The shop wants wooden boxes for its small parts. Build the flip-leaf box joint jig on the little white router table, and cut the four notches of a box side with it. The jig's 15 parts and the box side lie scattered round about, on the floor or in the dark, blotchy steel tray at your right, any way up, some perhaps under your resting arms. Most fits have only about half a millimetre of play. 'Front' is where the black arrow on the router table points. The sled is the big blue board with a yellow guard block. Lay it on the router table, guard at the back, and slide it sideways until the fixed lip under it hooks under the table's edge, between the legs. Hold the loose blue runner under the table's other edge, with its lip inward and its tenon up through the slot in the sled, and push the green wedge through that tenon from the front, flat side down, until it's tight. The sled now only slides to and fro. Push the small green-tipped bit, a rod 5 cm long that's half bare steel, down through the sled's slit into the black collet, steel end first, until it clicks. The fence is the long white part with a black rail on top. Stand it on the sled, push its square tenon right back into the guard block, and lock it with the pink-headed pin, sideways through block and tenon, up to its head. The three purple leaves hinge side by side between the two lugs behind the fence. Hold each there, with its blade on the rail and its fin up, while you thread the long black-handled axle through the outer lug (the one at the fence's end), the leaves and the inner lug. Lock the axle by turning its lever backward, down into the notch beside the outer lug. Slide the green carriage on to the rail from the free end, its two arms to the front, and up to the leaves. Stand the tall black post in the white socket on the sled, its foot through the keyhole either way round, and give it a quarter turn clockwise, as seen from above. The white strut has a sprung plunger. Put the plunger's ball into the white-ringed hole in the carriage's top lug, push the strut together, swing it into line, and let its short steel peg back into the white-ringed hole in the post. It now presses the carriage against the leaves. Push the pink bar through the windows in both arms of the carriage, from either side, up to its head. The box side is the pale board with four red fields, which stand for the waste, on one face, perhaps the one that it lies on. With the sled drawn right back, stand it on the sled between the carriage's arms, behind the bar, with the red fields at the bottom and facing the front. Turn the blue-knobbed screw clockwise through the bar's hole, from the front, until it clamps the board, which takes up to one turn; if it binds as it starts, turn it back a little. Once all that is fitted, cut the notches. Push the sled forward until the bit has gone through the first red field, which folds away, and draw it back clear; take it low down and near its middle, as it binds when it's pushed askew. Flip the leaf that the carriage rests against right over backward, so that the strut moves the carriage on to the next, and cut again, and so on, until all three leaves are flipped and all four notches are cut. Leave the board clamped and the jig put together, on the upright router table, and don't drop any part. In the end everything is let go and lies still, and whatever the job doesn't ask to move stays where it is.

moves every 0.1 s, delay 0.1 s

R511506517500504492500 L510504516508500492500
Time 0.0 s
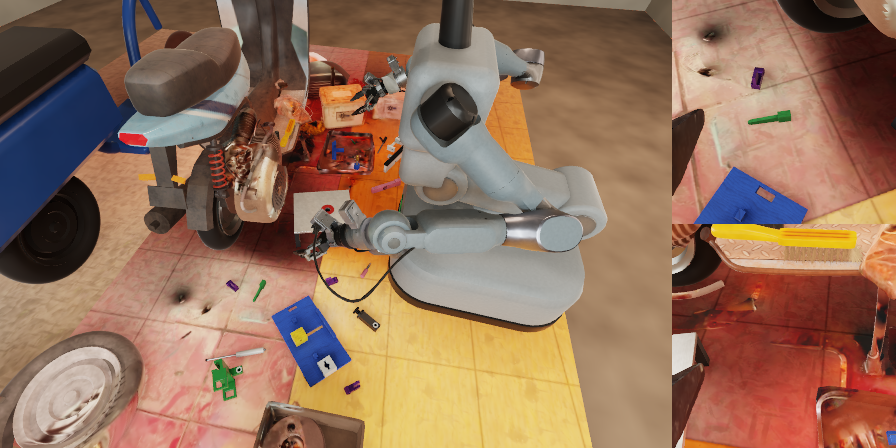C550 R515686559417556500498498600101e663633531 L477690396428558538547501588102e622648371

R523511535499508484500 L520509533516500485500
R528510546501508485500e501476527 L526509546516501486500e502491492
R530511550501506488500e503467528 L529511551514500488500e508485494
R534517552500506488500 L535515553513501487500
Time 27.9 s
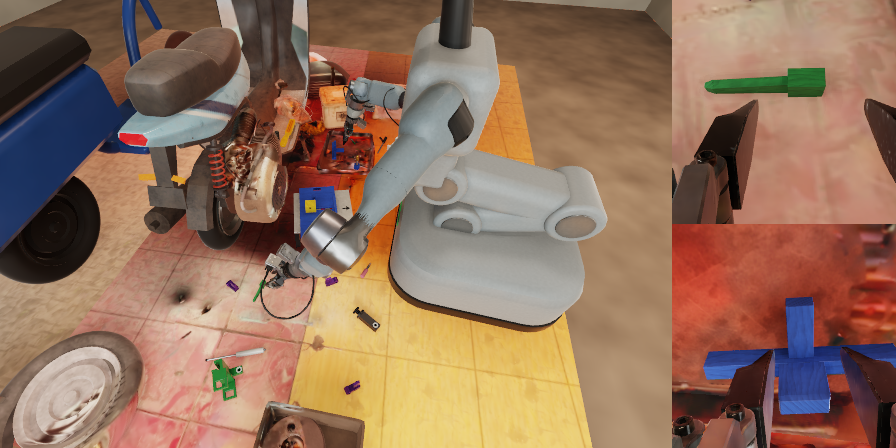C550 R512769617474597499501500400035e591677551 L441767410439576523535499594053e503631348

hold
hold
hold
R496509501
R493517501501500501500
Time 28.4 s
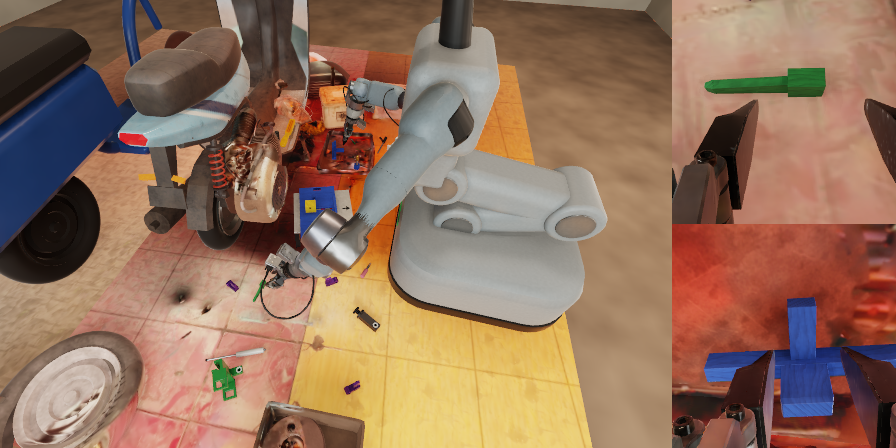C550 R512770618474597500500500400035e589677551 L441767410439576523535499594053e503631348

R494520498
R497515497
R497511499e489503494
R497510499e489503494
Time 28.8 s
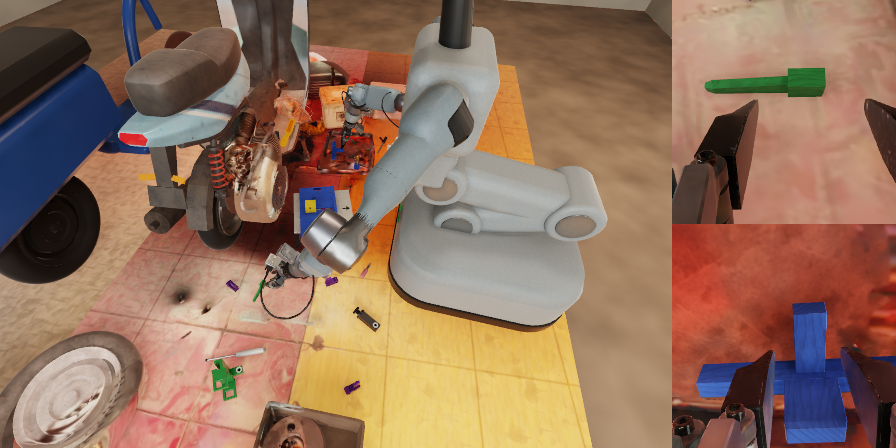C550 R510776618474596501501502400035e585677550 L441767410439576523535499594053e503631348

R496509497
R498508500
R499507500
R499506499
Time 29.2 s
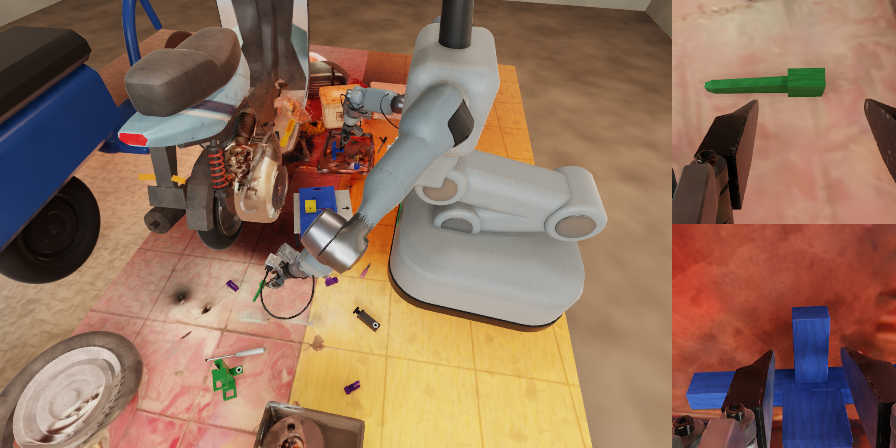C550 R509779618473596501500501400035e582678549 L441767410439576523535499594053e503631348

R499507499
R498507499
R499505499
R500502499
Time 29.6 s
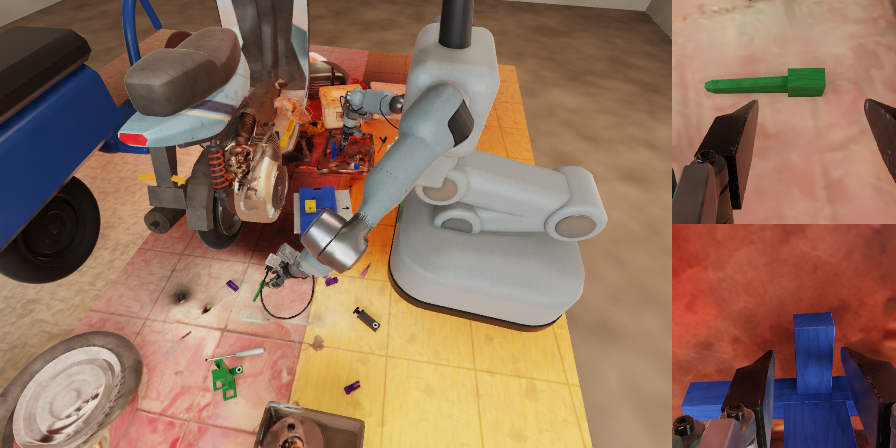C550 R508781618473596500500501400035e580678550 L441767410439576523535499594053e503631348

hold
hold
R500500499500500500466
R500500499500500500465
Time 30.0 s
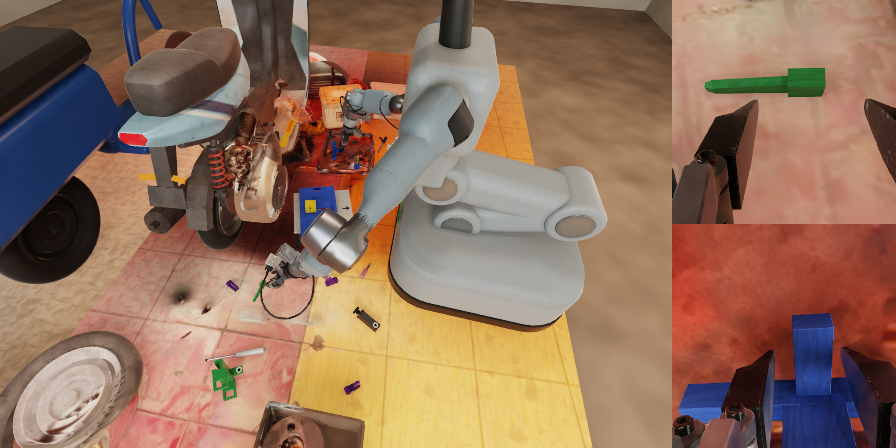C550 R508782618473596500500500400024e580678550 L441767410439576523535499594053e503631348

R500500499500500500477
R500500500500500500483
R500500500500500500483
R500500500500500500483
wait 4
L495509502500500500481
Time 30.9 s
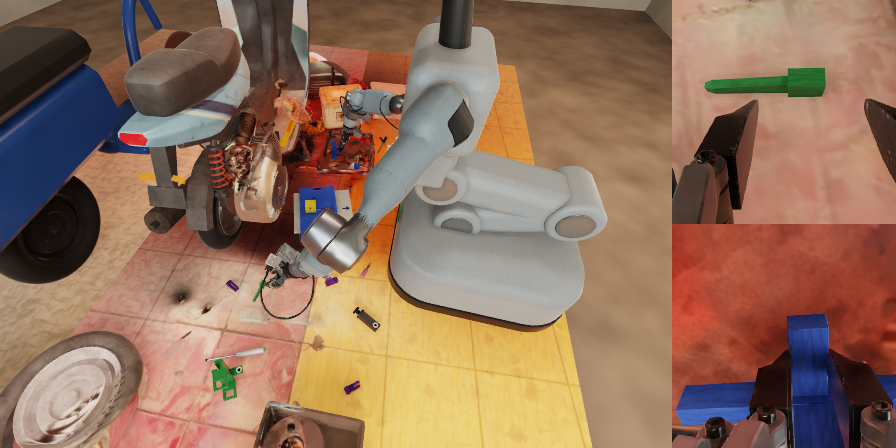C550 R508782617473596500500501400018e580678549 L441767410439576523535499594053e503632349

L490516505500500501481
L488517505500499501486
L492512501
L492508499
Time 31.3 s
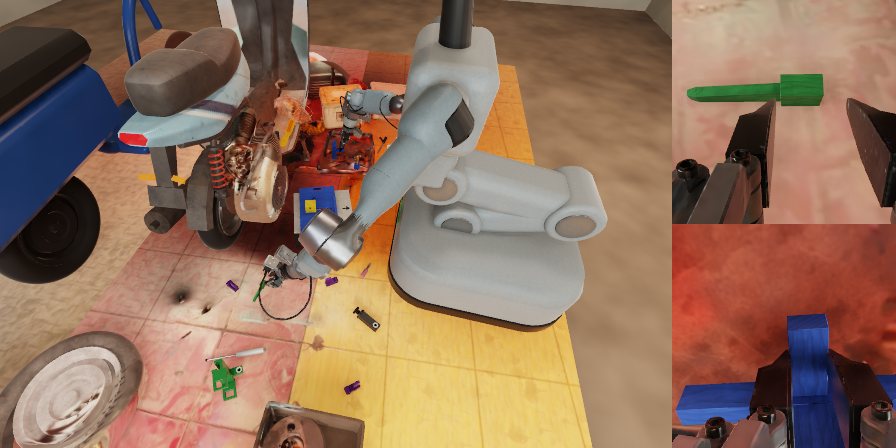C550 R508782617473596500500501400018e580678549 L438772412439576523535499594035e501636353

L493508500
L493507501
L495506501
L496505500
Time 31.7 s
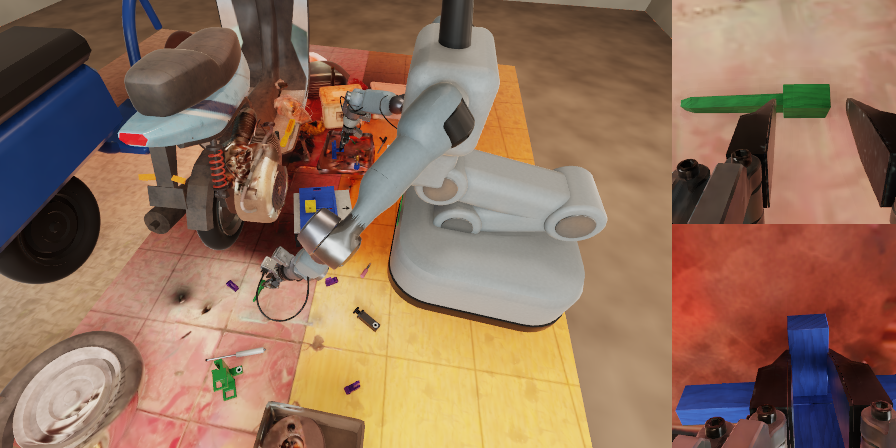C550 R508782617473596500500500400018e580678549 L435775413439575523534499594035e501638356

L497505501
L497505501
L496505501
L497503500
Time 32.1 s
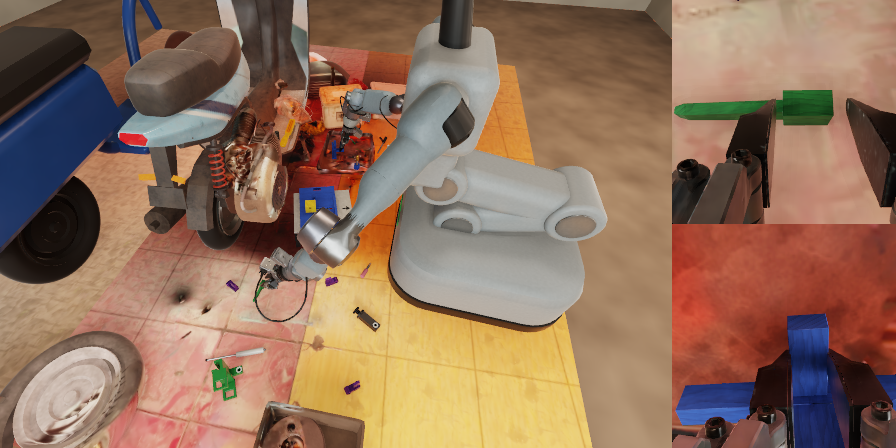C550 R508782617473596500500500400018e580678549 L434777413439576523534499594035e500640357

hold
hold
hold
hold
L500500500500500500466
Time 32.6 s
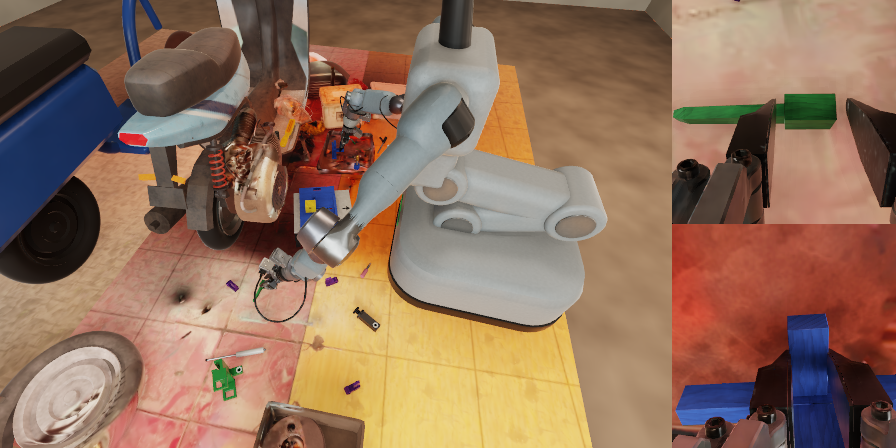C550 R508782617473596500500500400018e580678549 L433777413439576523534499594035e500640358

L500500500500500500465
L500500500500500500476
L501501499500500500476
L501501499500500500476
L500500499
L500500499
L501501500
L501501500
R500489500 L500486499
R500478500 L500471500
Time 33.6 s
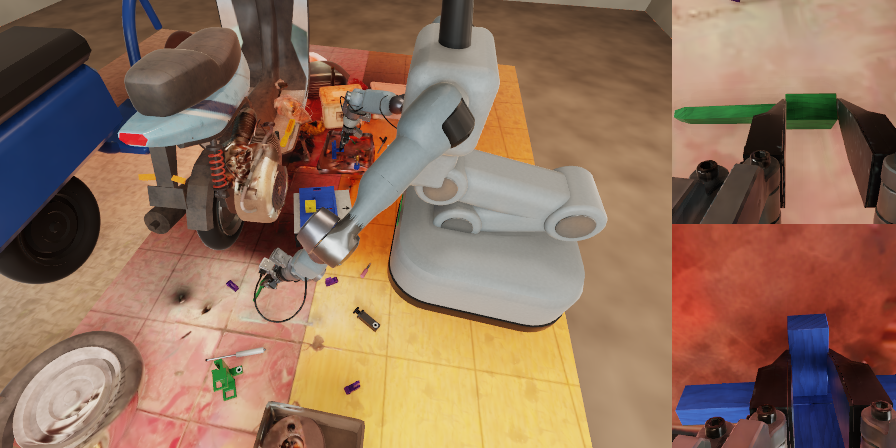C550 R509781617473596500500500400018e582678549 L434776413439576523534499594025e501637355

R497468501503495502490 L505450503500504501490
R496463500506490503490 L513439508501509501490
R494471491509484503490 L522438513501511500490
R490478484510480503490e520505486 L526440521501512500490
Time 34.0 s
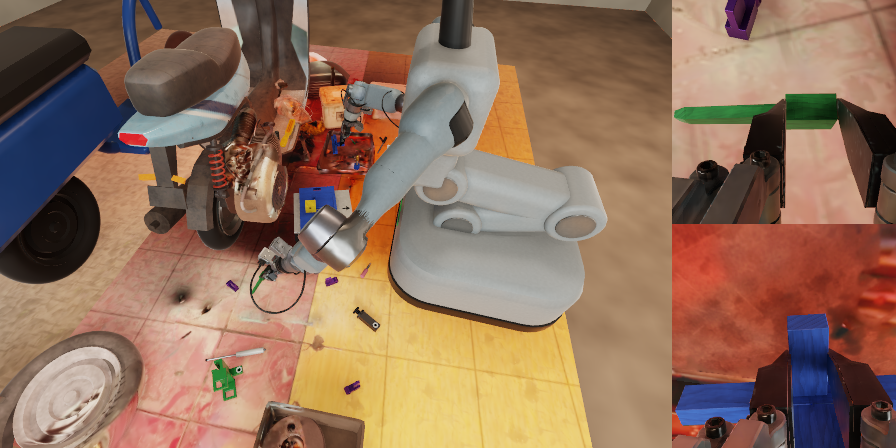C550 R508769616471596503513507401018e589678547 L439755412441576528543501590025e505624345

R487487472509478502490e516506484 L531444532502512500490
R484490465509478501490 L532448535502512500490
R483494459508478500490 L534454542502513500490
R480498454507479500490 L533457545501513501490
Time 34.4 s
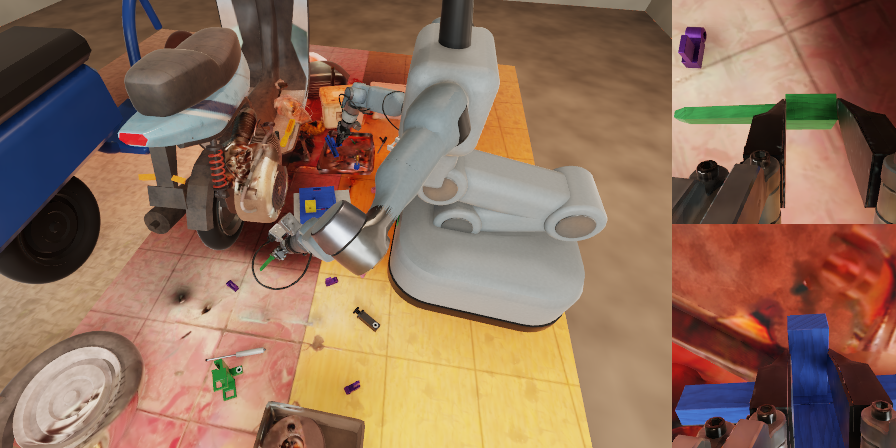C550 R502765603469595505543519412018e596680543 L451735425448576538559500581025e510613337

R480501454506480499490 L535463550501512500490
R481502452504480498490 L535467552501512500490
R482503453503481497490 L534472555501513501490
R482505453503482497490 L533475556502512501490
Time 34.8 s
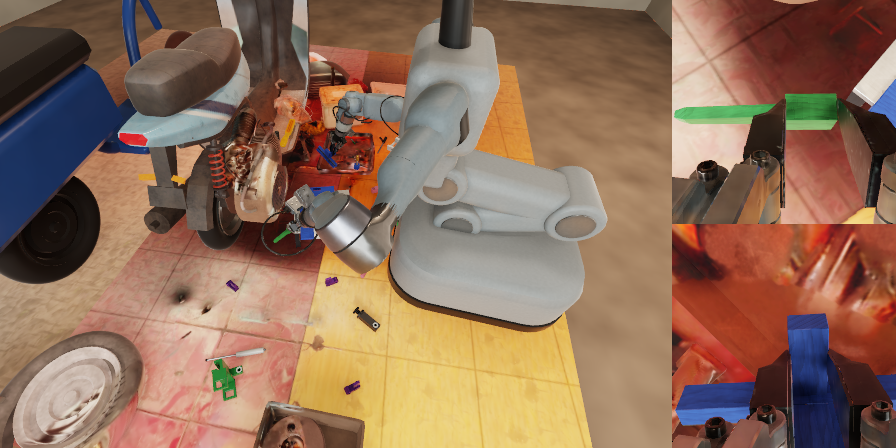C550 R496767584471596504566523428018e597681541 L466724444455576546572501569025e509612338

R481506452502482497490 L533480558502512500490
R482505452501482497490 L532484559501513500490
R482505453500481496490 L530489560501513501490
R483506452500481496490 L529493560501513501490
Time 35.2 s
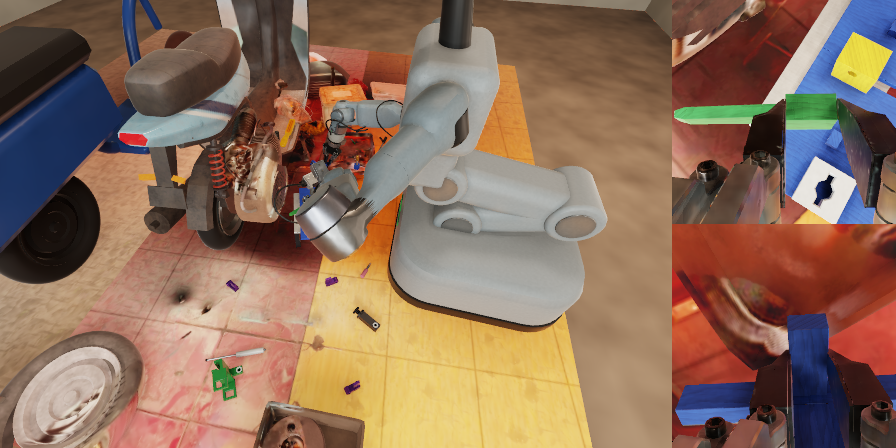C550 R489770565476597498583520449018e593681540 L479718467464576554583500555025e498616349

R484507453499480495490 L528501560500513500490
R487508452497479494490 L525507559500514500490
R487506457496479494490 L519516558500515501490
R490506458495479493490 L515524556500515501490
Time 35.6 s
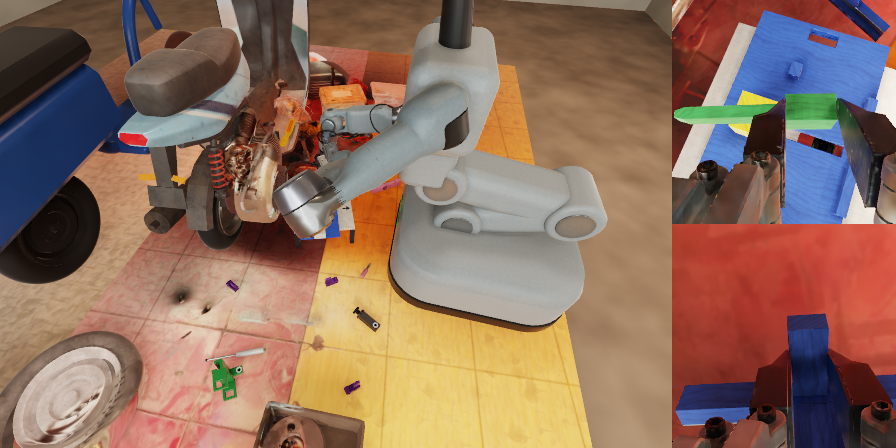C550 R483772545485598489596512475018e583681541 L491721492477576560593500536025e486623368

R493504463494479493490 L505536549500515501490
R495503467493479493490 L497545542500516501490
R498501476494484495490e473491512 L487547524499513501490
R499499481494488496490e480491514 L482543512499510501490
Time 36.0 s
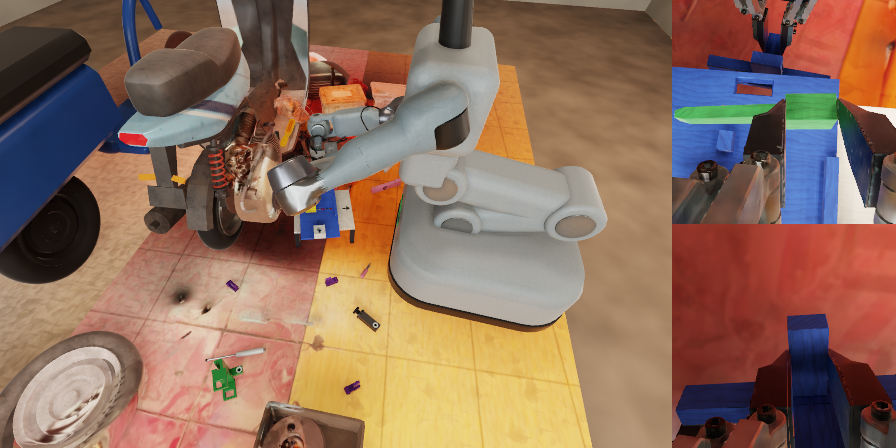C550 R481773530498597476600502503018e572680542 L494737510492576565599499513025e480630386

R502499488498493497490 L484535503499505501490
R501499486 L491528500
R501499486 L498519499
R501498489e501496509 L500512500
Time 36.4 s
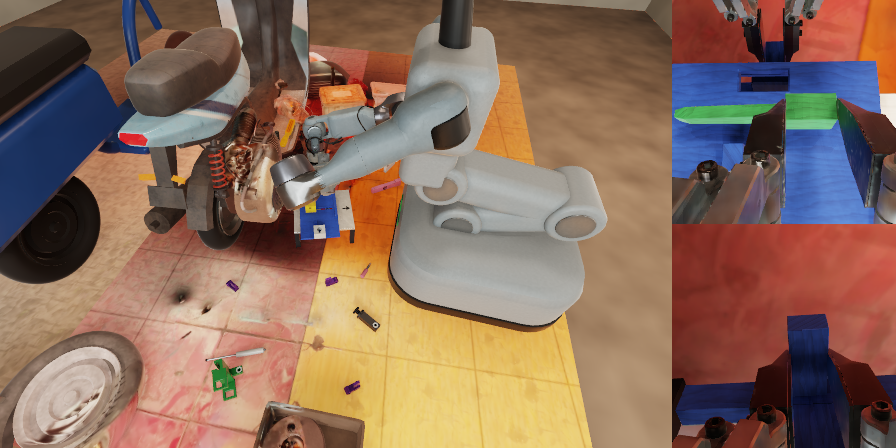C550 R482773525503597474600500509018e568678544 L490749510494576564600500509025e480634392

R500498496e500495511 L499505501
R499498502
R497498501
R498499501
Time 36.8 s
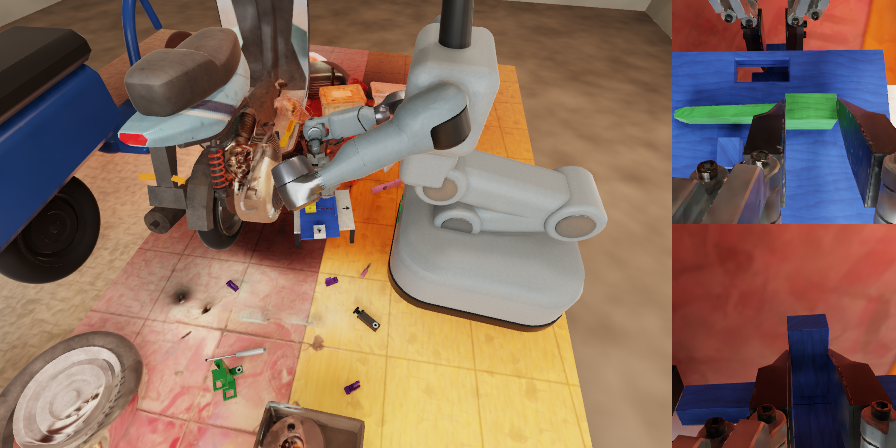C550 R482773523503597474600500509018e568677546 L490750510494576564600500509025e480635392

R498499501
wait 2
Re499493513
Re495486526
R501500503e493482530
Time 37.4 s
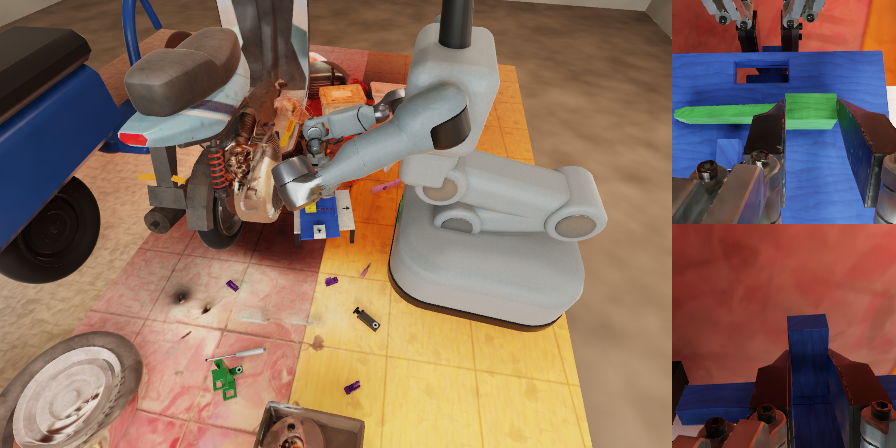C550 R482773523502596474600500508018e567675550 L490750510494576564600500509025e480635392

Re491479530
R502501500e489477531
R502501502
R504502503
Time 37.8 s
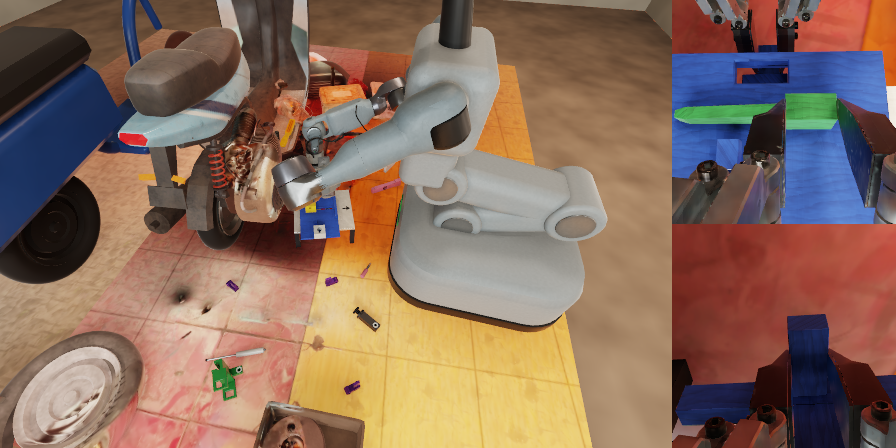C550 R481772523502597475600500510018e564670558 L490750510494576564600500509025e480635392

R504502502
R503501502
hold
hold
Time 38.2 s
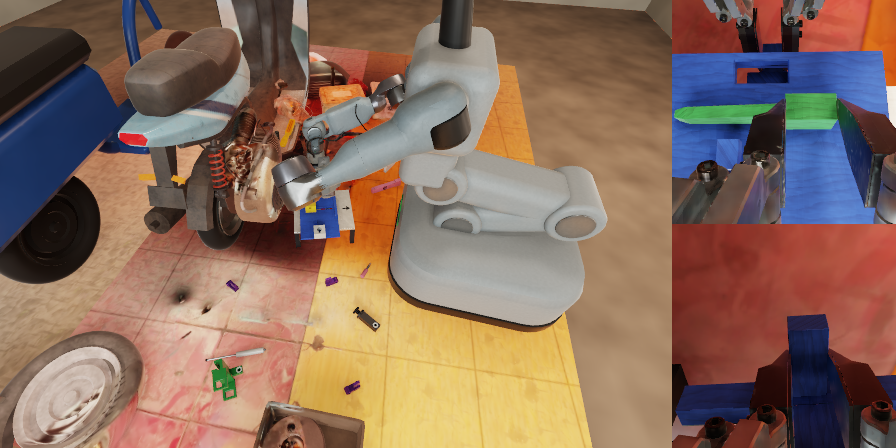C550 R482773524503597474600500509018e564669560 L490750510494576564600500509025e480635392

hold
hold
hold
hold
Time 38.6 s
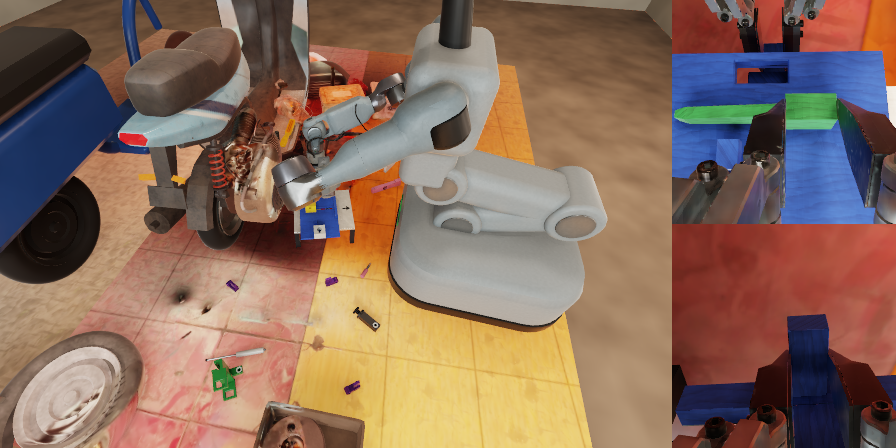C550 R482773524503597474600500509018e563668560 L490750510494576564600500509025e480635392

hold
R500499500
R499498500499501500490
R499497500
R499497501498501500490
R500497500
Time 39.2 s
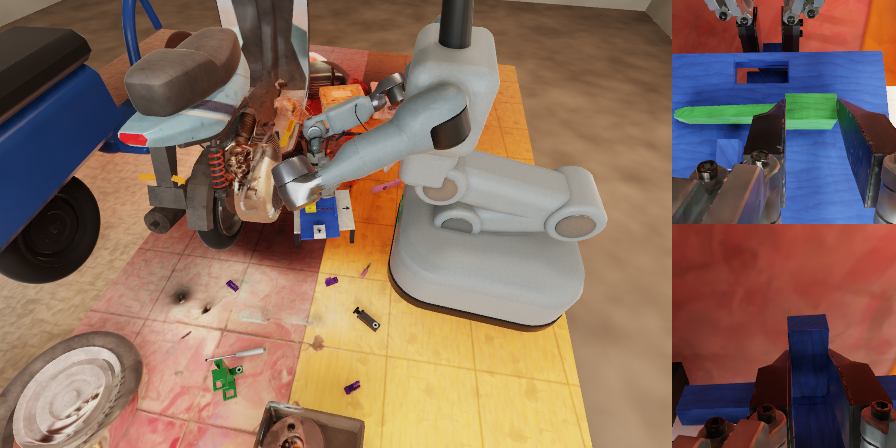C550 R482772523502596473600500508018e564668561 L490750510494576564600500509025e480635392

R500497501
hold
hold
hold
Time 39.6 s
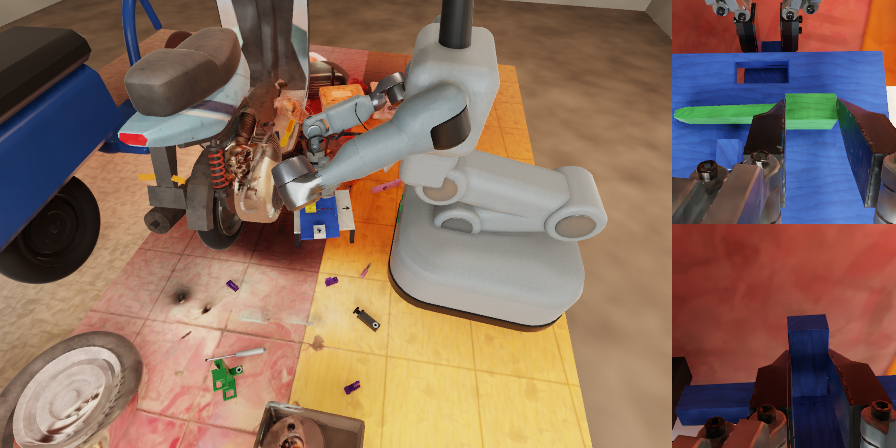C550 R482771523502596472600500508018e564668561 L490750510494576564600500509025e480635392

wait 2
R500499501
R500498501
R500498501
R500498501
hold
R500498501e503503497
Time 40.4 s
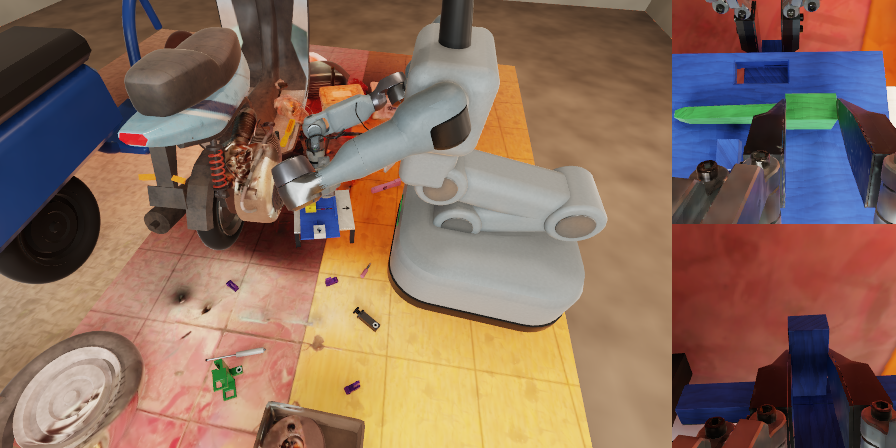C550 R482770523502596472600500508018e564668561 L490750510494576564600500509025e480635392

R500498501e503504497
R500500500
R500500500
hold
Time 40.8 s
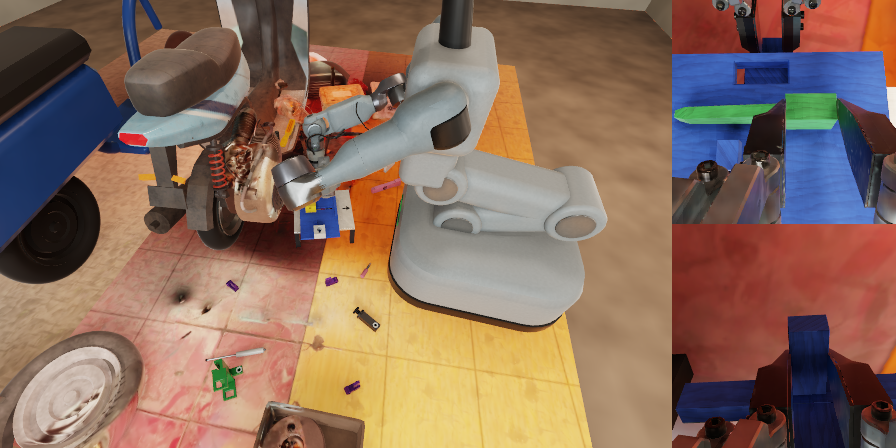C550 R482770523502596472600500507018e565668560 L490750510494576565600500509025e480635392

hold
R500502500
R500504500
R500504500
R500502500
hold
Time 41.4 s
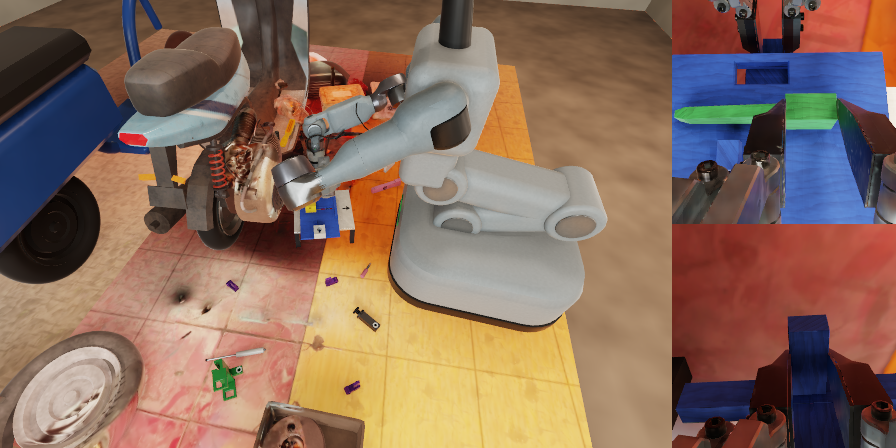C550 R482771524502596472600500507018e565669560 L490750510494576565600500509025e480635392

hold
R500501499497500500490
R500501499494500500490
R500501501496500500490
R500501502
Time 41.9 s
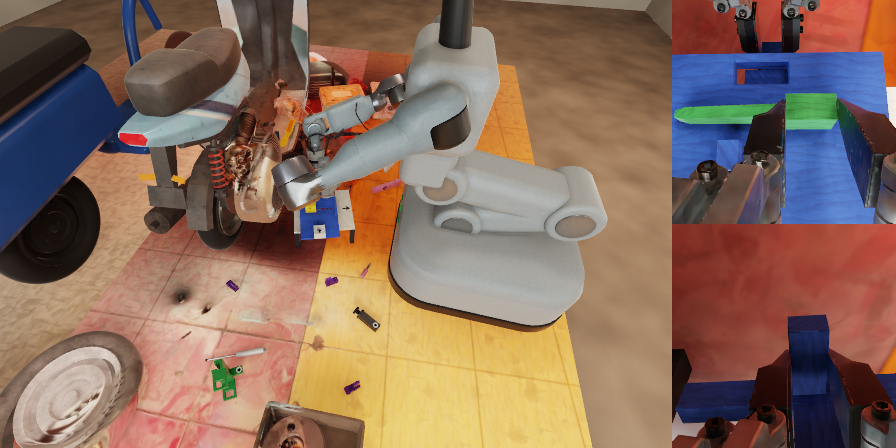C550 R482771523502594467600500508018e565669560 L490750510494576565600500509025e480635392

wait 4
R500500500
hold
hold
hold
R500499500
hold
R501498500
R501497500
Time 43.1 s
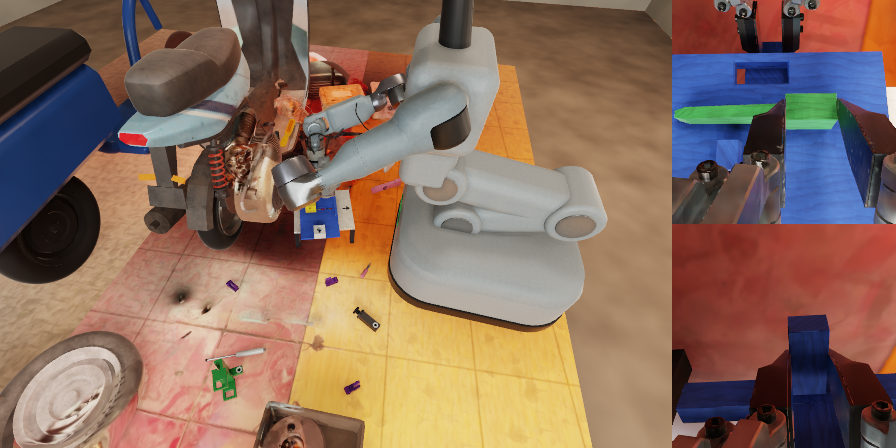C550 R482771523502594467600500508018e565668560 L490750510494576565600500509025e480635392

R501497500
R501497500
R500500500
hold
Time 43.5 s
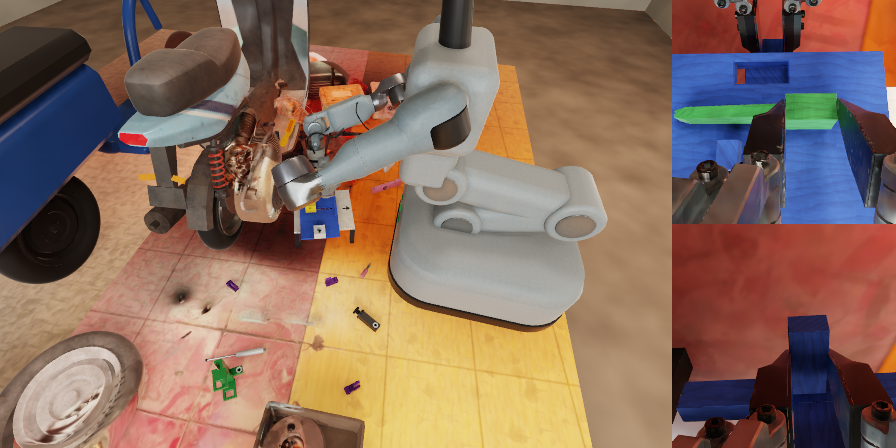C550 R482770523502594467600500508018e565668561 L490750510494576565600500509025e480635392

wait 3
R500501500
R500503500
R500503500
hold
hold
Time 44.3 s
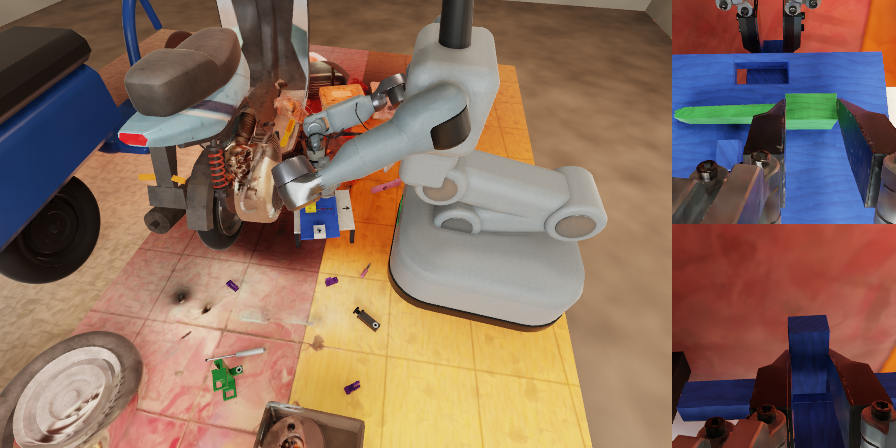C550 R482771523502594467600500508018e565668560 L490750510494576565600500509025e480635392

hold
hold
R500500499498500500490
R499499500496500500490
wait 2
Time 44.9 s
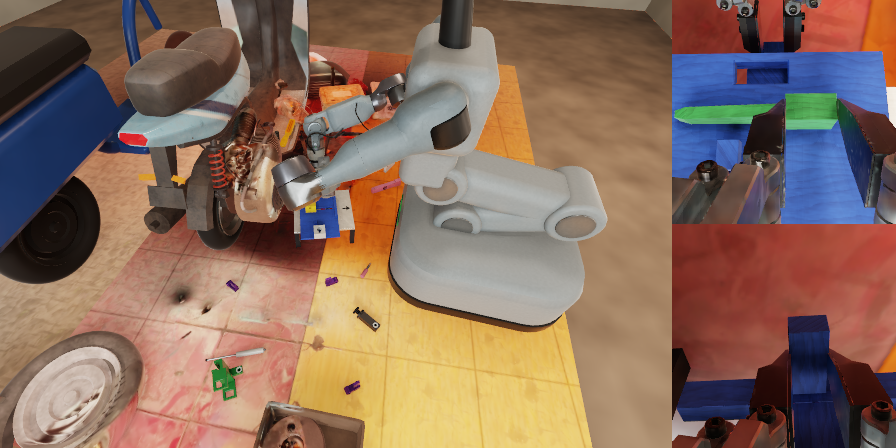C550 R482771523503593464600500508018e565668560 L490750510494576565600500509025e480635392

hold
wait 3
R500499501
R500498501
R500498500
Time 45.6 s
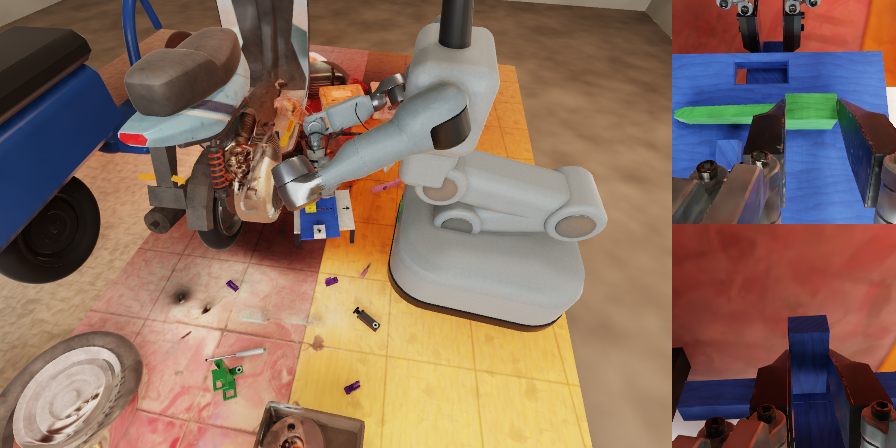C550 R482771523503593464600500508018e565669560 L490750510494576565600500509025e480635392

R501497499
R501497499e503504495
R502498499e503505494
R502499497
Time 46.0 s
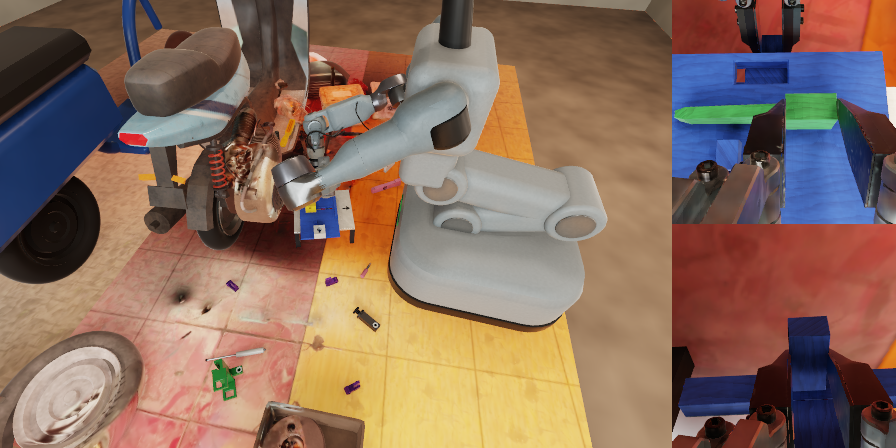C550 R482770524502593464600500507018e565669560 L490750510494576565600500509025e480635392

R502499497
R502498497
R502498497
R500500500
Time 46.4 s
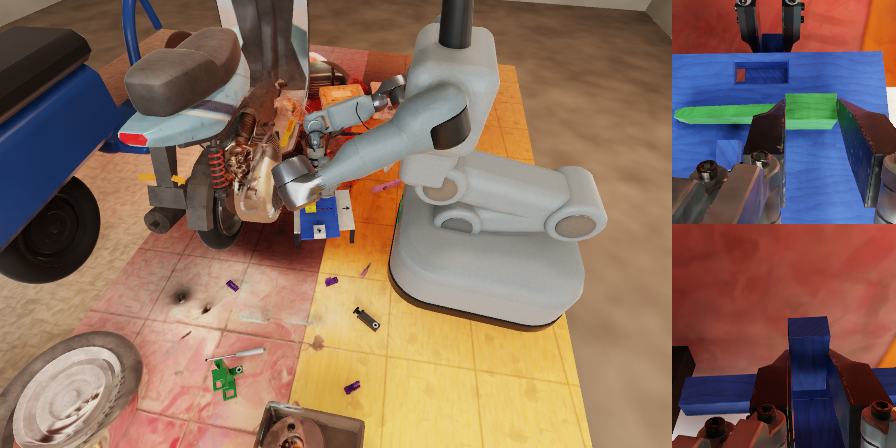C550 R482769524502593464600501507018e566669560 L490750510494576565600500509025e480635392

hold
hold
hold
hold
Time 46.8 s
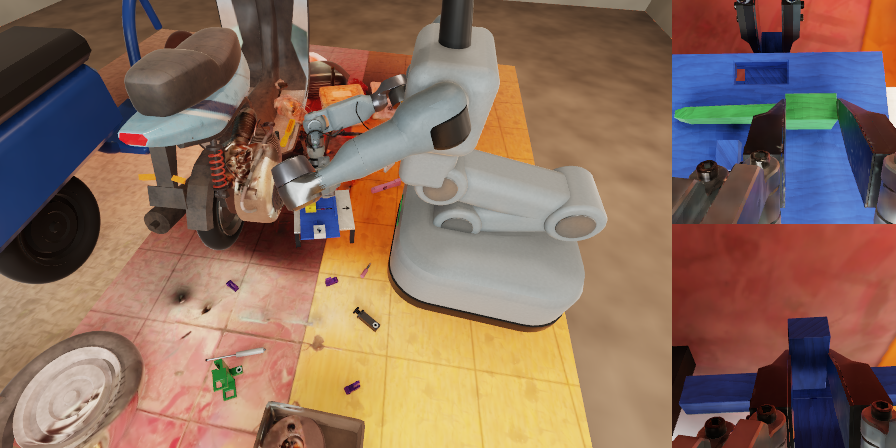C550 R482769524502593464600500508018e566669560 L490750510494576565600500509025e480635392

R501497499
R501495499
R501494498
R500500500
R500500500
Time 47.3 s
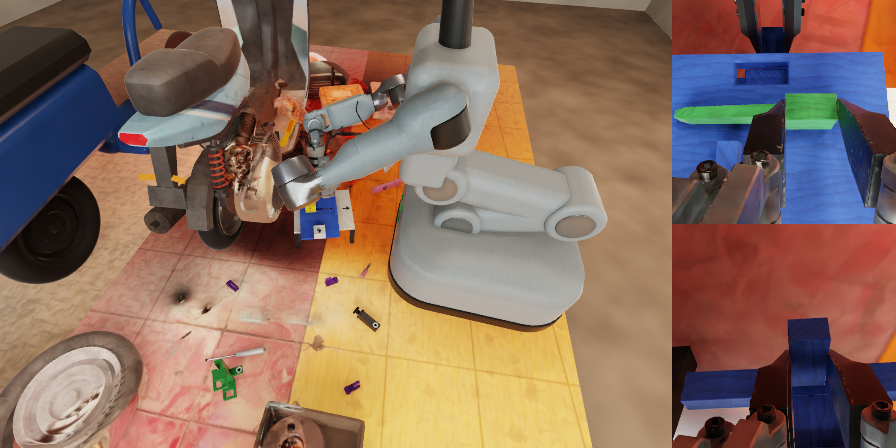C550 R482768525502593464600500508018e566669560 L490750510494576565600500509025e480635392

hold
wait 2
R500502499
R500504499
R500503499
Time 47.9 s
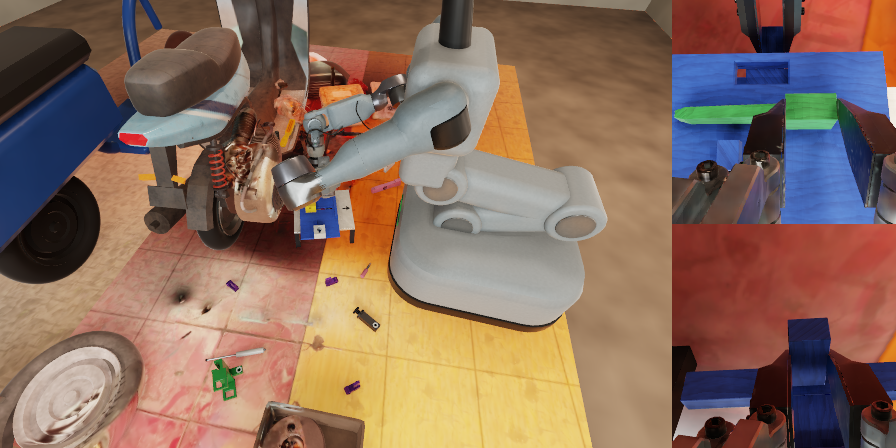C550 R482769525502593464600500508018e566669560 L490750510494576564600500509025e480635392

R501502499
R501501499
hold
R501501499
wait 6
R501501498497500499490
R501502497494500499490
R500502498492501499490
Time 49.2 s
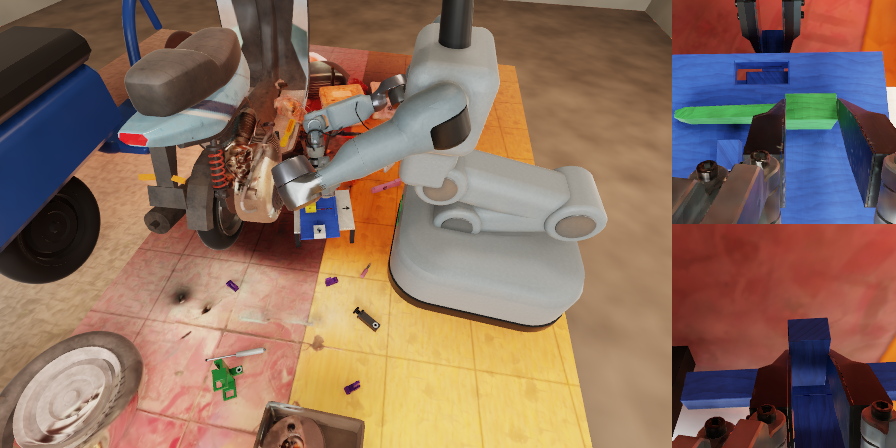C550 R482770524503592460600500508018e565669559 L490750510494576564600500509025e480635392

R499501498492501499490
R499501498492500499490
R498501498492500499490e494507487
R498501498492501499490e494508485
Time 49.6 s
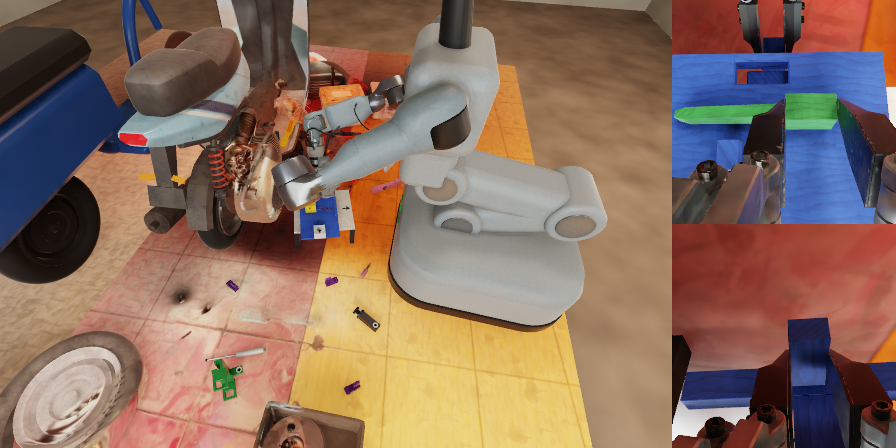C550 R482770523504587450600500509018e563670558 L490750510494576564600500509025e480635392

R499501498491502499490
R500500500500500500490
R500500500500500500490
R499497496
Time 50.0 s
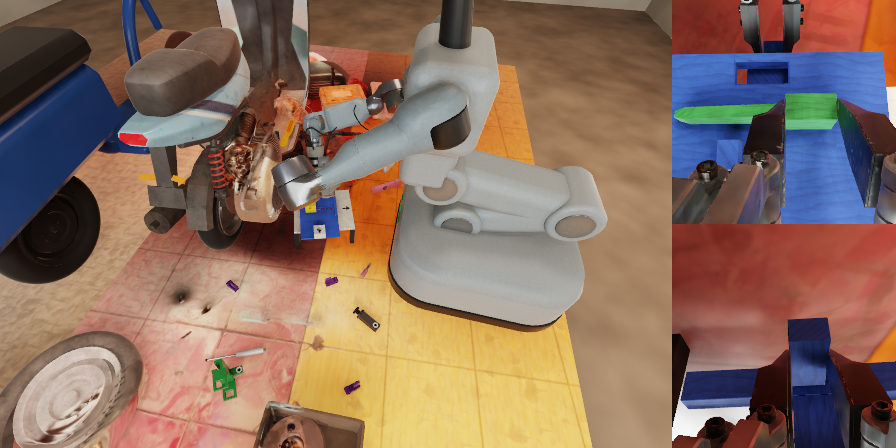C550 R482771522504584446600500509018e561671555 L490750510494576564600500509025e480635392

R500500500
hold
R499499501
R498498501
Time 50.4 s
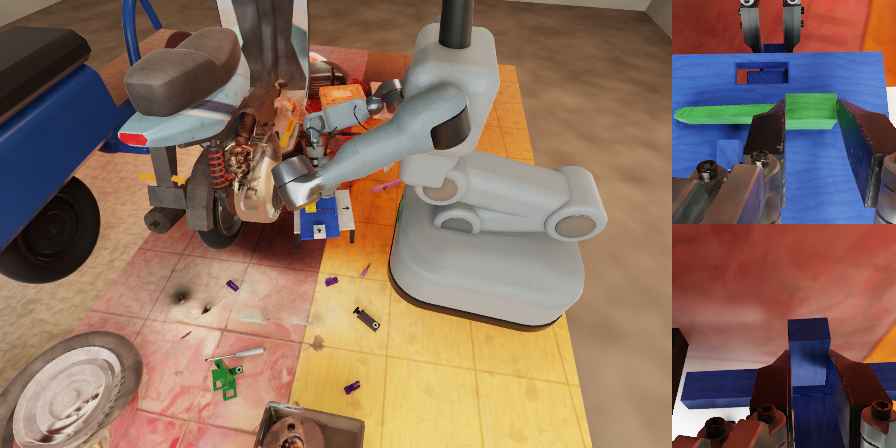C550 R482771522505583445600500508018e561671555 L490750510494576564600500509025e480635392

R498498500
R499498500
hold
R498499501
R498499502
R498498503
R498498503499501500490
R498499503e499503495
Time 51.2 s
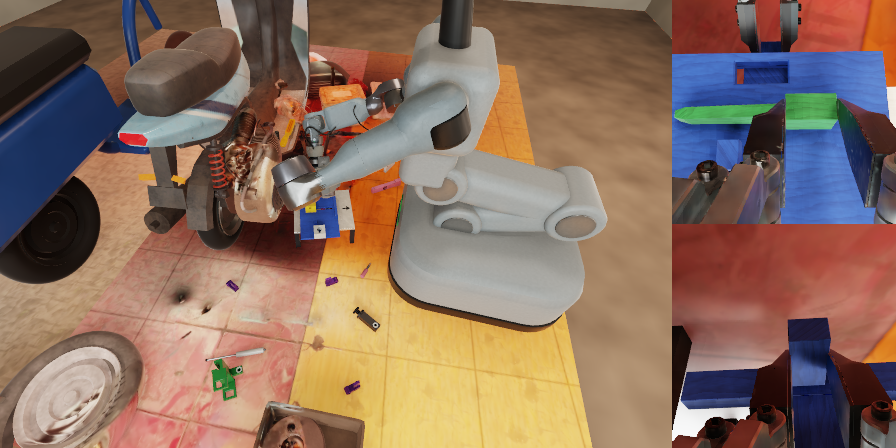C550 R482770522504582444600500508018e561671554 L490750510494576564600500509025e480635392

R499499504e499503495
R498499503
R499500503
R499500503
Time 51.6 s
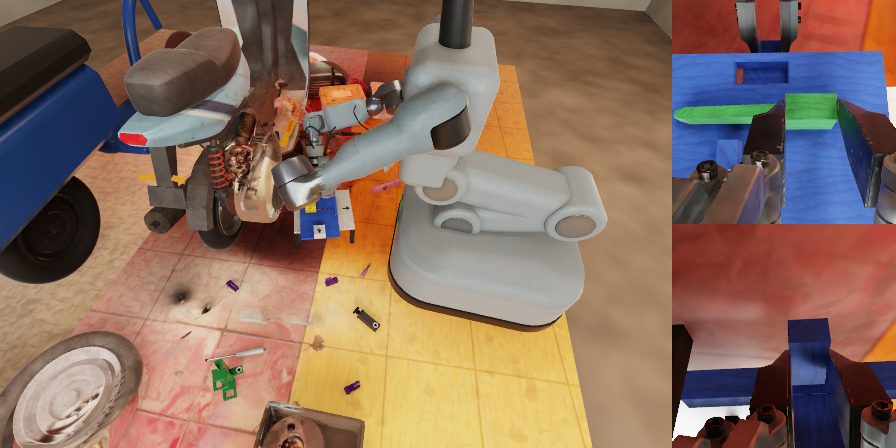C550 R481770523504582443600500508018e561672553 L490750510494576564600500509025e480635392

R499500503
R499500502
R499500502
R499500502
R499499502
R499498501
R500498501
R500497501
R500497500
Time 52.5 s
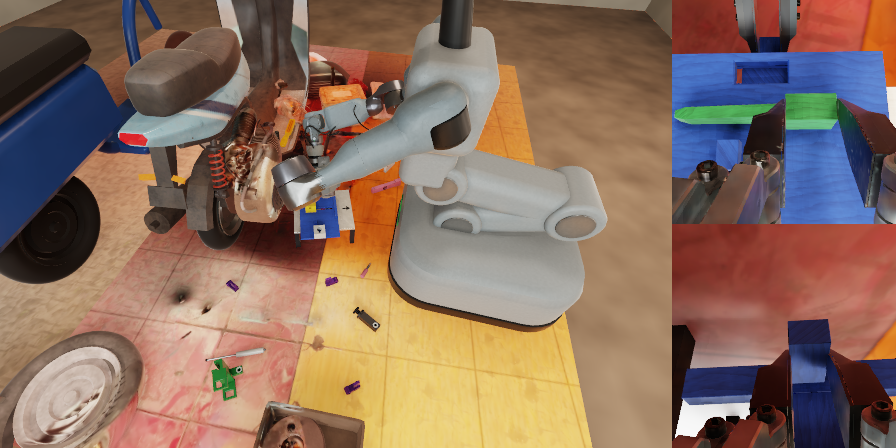C550 R481770523504582444600500508018e561672554 L490750510494576564600500509025e480635392

R500497500
R500498499
R500498499e500503495
R500495498
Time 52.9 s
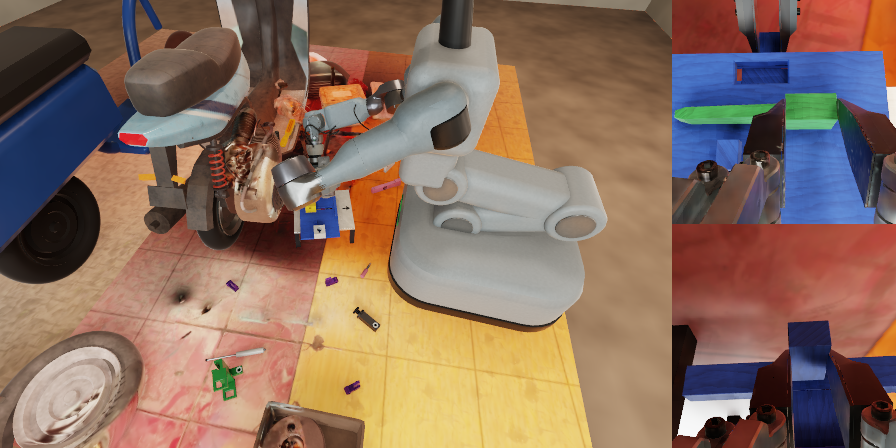C550 R481769524504583444600500507018e562672554 L490750510494576564600500509025e480635392

R500493497
R500494498
R500500500
R500500500
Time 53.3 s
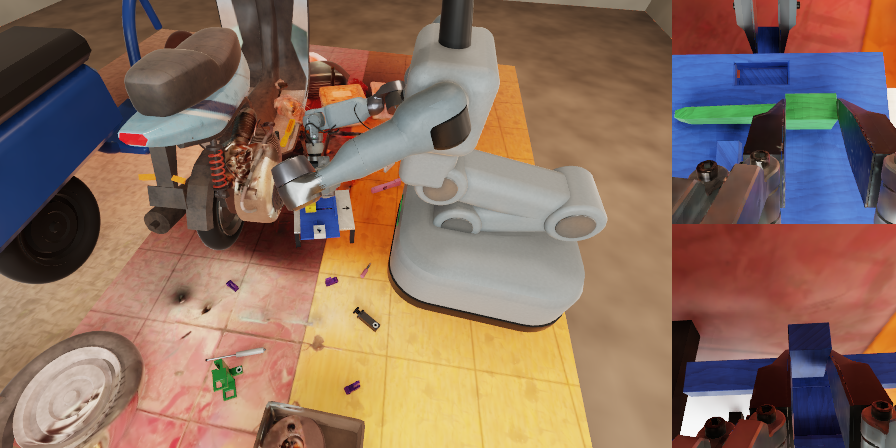C550 R481768524504583444600500507018e562672553 L490750510494576565600500509025e480635392

hold
hold
R500497499
R500495499
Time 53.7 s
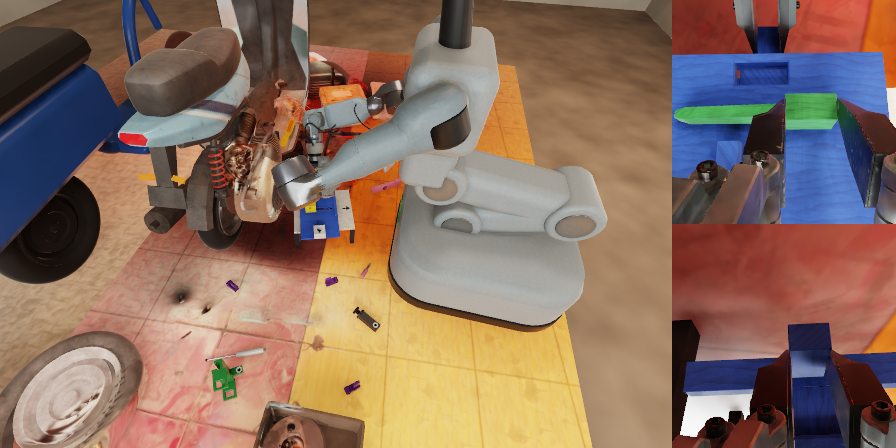C550 R481767524504583444600500507018e562672553 L490750510494576565600500509025e480635392

R500494499
R500500500
R500500500
hold
